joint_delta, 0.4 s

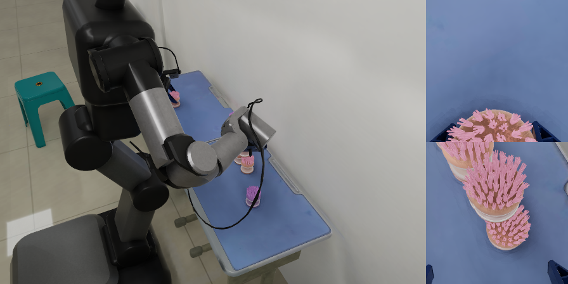R joints -11 -54 20 -107 109 -58 49, 353 -192 161, 27 51 -81, 88 -47 0, 75. L joints 12 43 1 -80 -101 -42 -28, 304 401 42, 51 -28 -82, -47 -88 1, 51. Camera -149 -959 997, 33 68 -66, 90 -44 0

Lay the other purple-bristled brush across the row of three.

R678472416545451619435501 L569561537330449467349487
